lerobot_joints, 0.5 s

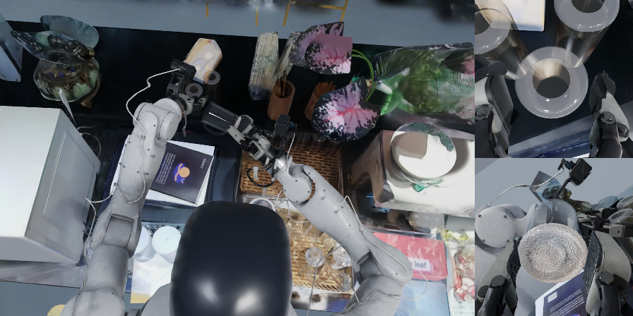R joints -30 -55 25 -88 7 -23 -9, 542 18 371, 49 79 37, 79 -23 -57, 61. L joints 32 -80 -72 -74 64 -1 -63, 690 157 282, 78 -25 -58, -31 -95 0, 70. Camera 14 -16 1276, 43 2 -90, 8 -100 2
{"right_j1.pos": -30.3, "right_j2.pos": -54.8, "right_j3.pos": 24.7, "right_j4.pos": -87.6, "right_j5.pos": 6.8, "right_j6.pos": -23.3, "right_j7.pos": -8.7, "right_grip.pos": 51, "left_j1.pos": 32.3, "left_j2.pos": -79.6, "left_j3.pos": -71.7, "left_j4.pos": -73.6, "left_j5.pos": 64.2, "left_j6.pos": -1.5, "left_j7.pos": -62.8, "left_grip.pos": 58}

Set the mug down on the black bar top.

{"right_j1.pos": -30.3, "right_j2.pos": -54.8, "right_j3.pos": 24.7, "right_j4.pos": -87.6, "right_j5.pos": 6.8, "right_j6.pos": -23.3, "right_j7.pos": -8.7, "right_grip.pos": 17, "left_j1.pos": 34.8, "left_j2.pos": -77.4, "left_j3.pos": -74.5, "left_j4.pos": -84.0, "left_j5.pos": 61.4, "left_j6.pos": 0.6, "left_j7.pos": -70.3, "left_grip.pos": 59}
